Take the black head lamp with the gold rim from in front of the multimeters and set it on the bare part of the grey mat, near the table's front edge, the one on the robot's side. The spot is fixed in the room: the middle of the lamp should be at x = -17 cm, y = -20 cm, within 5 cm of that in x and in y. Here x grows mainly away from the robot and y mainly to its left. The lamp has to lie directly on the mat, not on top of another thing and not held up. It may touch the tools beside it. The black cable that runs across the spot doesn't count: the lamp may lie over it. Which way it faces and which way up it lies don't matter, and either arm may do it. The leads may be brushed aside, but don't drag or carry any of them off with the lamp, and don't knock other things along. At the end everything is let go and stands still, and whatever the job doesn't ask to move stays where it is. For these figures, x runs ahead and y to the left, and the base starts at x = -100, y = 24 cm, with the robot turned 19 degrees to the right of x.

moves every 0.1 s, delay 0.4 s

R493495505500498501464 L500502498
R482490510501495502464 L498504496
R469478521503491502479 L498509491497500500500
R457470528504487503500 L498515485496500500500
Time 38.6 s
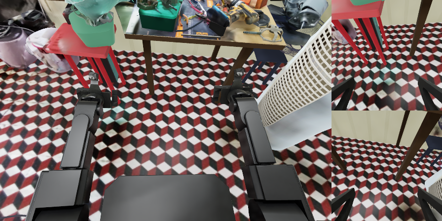C560 R569627354506550586599489500099e578607236 L432631349488554583599515505099e432606231

R448461531505484503500 L498521478495500500500
R442460529503482502500 L498526472493500500500
R437458526503480501500 L499527468493500500500
R435456524504479500500 L499528466493500500500
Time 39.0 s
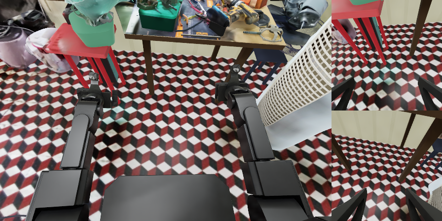C560 R562623358498550587599490508062e578606240 L433631348488554583599515504099e432606230

R435457518503479498500 L499531460491500501500
R435457513502478496500 L499533456490499501500
R437458507502477495500 L500532452490500500500
R442460504502478493500 L499533449490500500500
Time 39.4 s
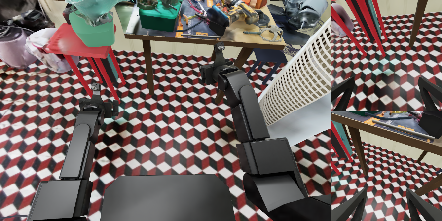C560 R541607367475547585594489533063e577602255 L433640339489561578599515503099e432607223

R449465499502479491500 L499532445489500501500
R452468495502479489500 L499532443488500501500
R460473492501480487500 L499529441489500500500
R465475491501482487500 L500528439488500500500
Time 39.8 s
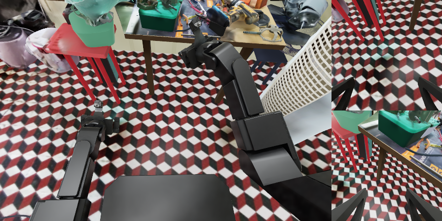C560 R517592370454548574578482560063e575595271 L433653323488571570599515501099e432606213

R474479491501483485500 L499526436488500501500
R478482489501483484500 L499523437489501501500
R488484491501485483500 L499520437488501501500
R495486492500487482500 L500518437488500501500
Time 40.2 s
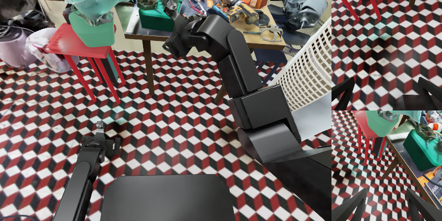C560 R502581367444557560553469579063e574586284 L434665301489581558599515498099e432603199

R504488495501489480500 L501514440489500500500
R512489496501490479500 L500512440489501500500
R522489498500492478500e522454522 L499509444490501501500
R526488501500493478500e526448521 L500507446491500500500
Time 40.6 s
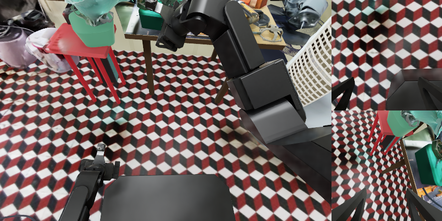C560 R496574362447570548525459588063e573575295 L435674277489589543599515496099e433599186

R538486504502495475500 L501504451492500500500
R538485503501497478500 L499503454492501501500
R537485503500498480500 L499501461493501500500
R541482505501499479500e527424507 L499501465494500500500
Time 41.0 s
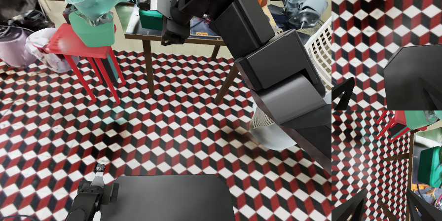C560 R501570359464584541499456590063e577561303 L436679256489595530599514493099e433593175

R536483504501500483500e518436502 L499500471495500500500
R531486503501500485500 L499499474495500501500
R524490501500500490500 L499498482
R518491501500500493500 L500499487
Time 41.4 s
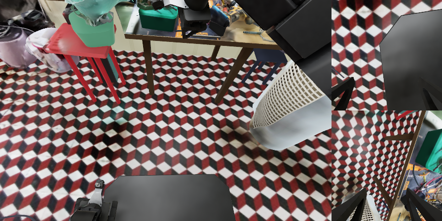C560 R515564359488591540482459589063e588537308 L437681240489597520599513492099e433588168

R510494501500500496500e503478498 L499499492
R504496501e501485499 L499499493
R502498500 L499499493
L499499494
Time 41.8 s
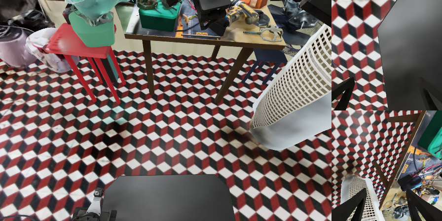C560 R526559360504591541475462589063e593519309 L437681233489598515599512491099e433585165

L499499494
L499499494
L499499494
R500498500 L498499494
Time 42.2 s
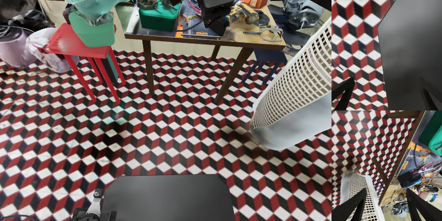C560 R528558361506591541474462589063e594515308 L437681232489598515599512491099e433585164

L499500495
hold
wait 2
B505501499
B510501499
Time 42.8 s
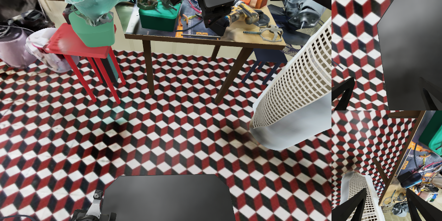C560 R528558361506591541474462589063e594515308 L437681231489598515599513491099e433584164

B515502500
B518502500
B520503500
B520503500
B520504499
B520504499
B520504500
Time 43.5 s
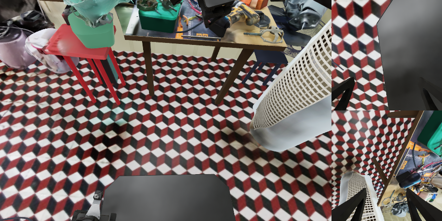C561 R525560360507591541475462589063e589517307 L431683232489598515599513489099e426587165

B520504500
B520504500
B520504500
B520504500
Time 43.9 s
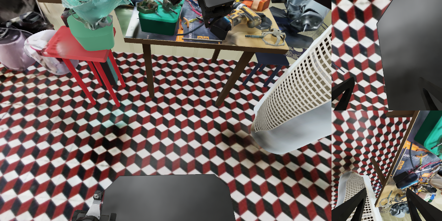C561 R530559363506591541474462589063e596516311 L438682233489598515599513491099e435586166

B520503500
B520503500
B520503500
B520504500
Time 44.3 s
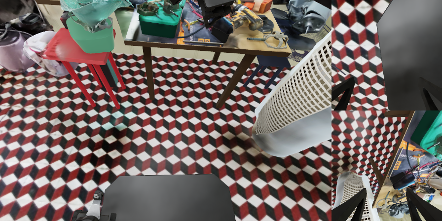C560 R529558358506591541475462589063e594515305 L437681229489598515599513490099e433585162

B520504500
B520504500
B520504500
B520504500
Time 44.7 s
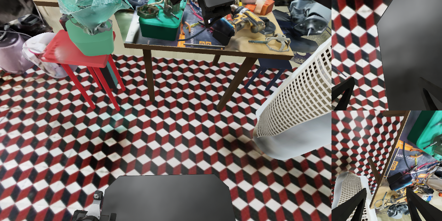C560 R530559360506591541474462589063e595515308 L438682229489598515599513491099e435585162

B520504500
B520504500
B520504500
B520504500
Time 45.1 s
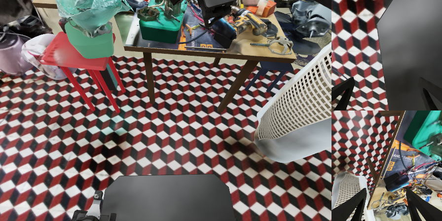C561 R529557359506591541474462589063e594514306 L437680228489598515599513491099e434583161

B520504500
B520503500
B520503500
B520503500
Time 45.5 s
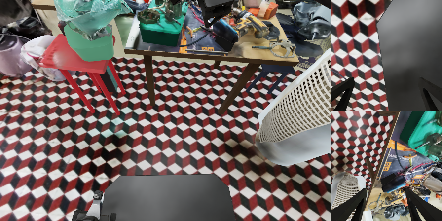C561 R529558361506591541474462589063e594515308 L437681231489598515599513491099e433585164

B520504500
B519504500
B519504500
B519504500
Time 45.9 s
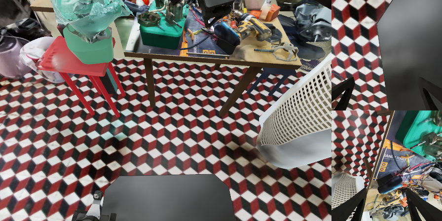C560 R528558362506591541474462589063e593515309 L436681232489598515599513491099e433584165

B520504500
B520504500
B520504500
B520504500
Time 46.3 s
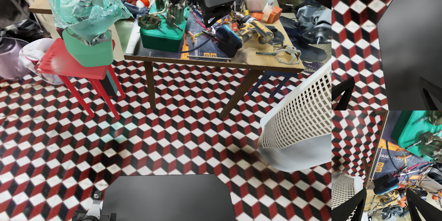C561 R529558360506591541474462589063e595515307 L437681230489598515599513491099e433585163

B520504500
B520503500
B520503500
B520503500
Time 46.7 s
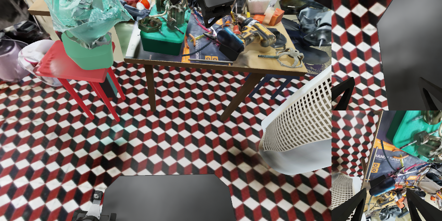C560 R529555363507591541475462589063e594512310 L436678233489598515599513490099e432581166

B520504500
B520504500
B520504500
B520504500
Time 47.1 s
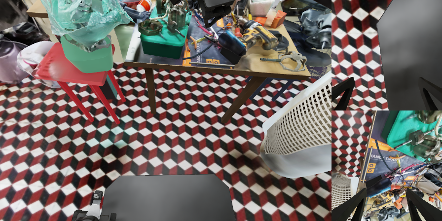C560 R527556364506591541474462589063e593513312 L436679234489598515599513491099e432583167

B520504500
B520504500
B520504500
B520504500
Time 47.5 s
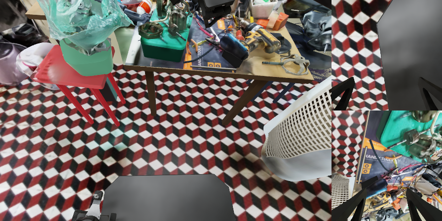C560 R527560359506591541475462589063e592517306 L434683229489598515599513490099e430586162

B520504500
B520504500
B520503500
B520503500
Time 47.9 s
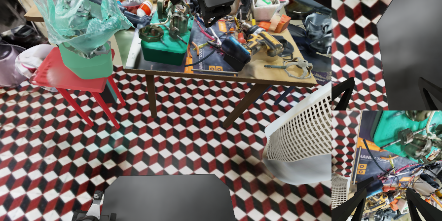C561 R529559361506591541474462589063e594516308 L437682231489598515599513491099e433585164

B520503500
B520504500
B520504500
B520504500
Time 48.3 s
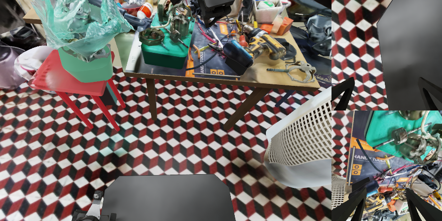C561 R530560363506591541474462589063e595516310 L438683233489598515599513491099e434586166

B520504500
B520504500
B520504500
B520504500
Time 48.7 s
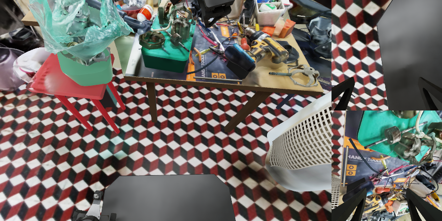C560 R530558361506591541475462589063e595515308 L438681232489598515599513490099e434585165

B520504500
B519504500
B519503500
B519503500
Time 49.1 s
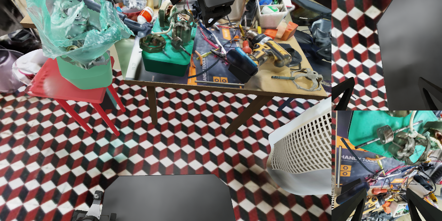C560 R525556357506591541474462589063e590513305 L433679227489598515599513491099e430582160

B520503500
B520504500
B520504500
B520504500
